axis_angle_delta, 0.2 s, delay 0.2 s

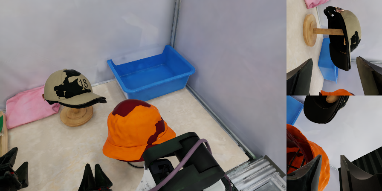R 191 31 160, 100 8 -6, -2 71 70, 30. L 324 239 163, 99 -8 -15, 15 -1 99, 69. Camera -114 -7 736, 65 -30 -70, -42 -91 -1

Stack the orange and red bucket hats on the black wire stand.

right position: 0.0 -0.2 0.1; rotation: 0.23 -0.34 -0.91 0.4; gripper: 3.1
left position: 0.0 0.0 0.0; rotation: -0.63 -0.52 0.57 0.1; gripper: 7.0
